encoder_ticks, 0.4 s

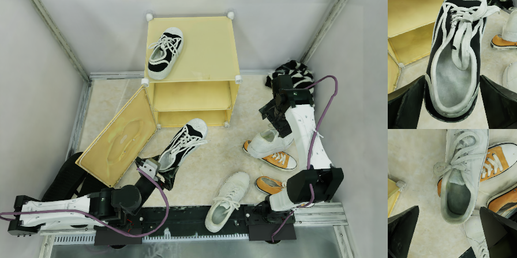R joints 1 89 92 -78 18 58, 304 -321 222, 25 -30 -92, -85 -52 -6, 85. L joints -85 35 32 -5 -51 -7, 149 89 264, 83 -55 -7, -55 -84 1, 70. Camera -113 4 996, 47 -1 -88, -3 -100 0
2062,3059,3092,1161,2256,2706,85,1080,2447,2414,1993,1464,1973,70

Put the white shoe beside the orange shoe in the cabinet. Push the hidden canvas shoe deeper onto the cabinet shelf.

2041,3072,3054,1179,2264,2713,86,1163,2443,2420,1946,1408,1947,29
